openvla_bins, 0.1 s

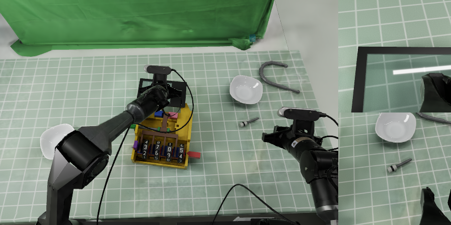R 322 51 707, 8 -23 97, 100 6 -6, 25. L -26 -88 910, 5 -23 97, 100 9 -3, 14. Camera 860, 0 -44 -90

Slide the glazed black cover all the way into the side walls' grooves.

128 128 128 128 128 128 64 130 129 127 128 128 129 0
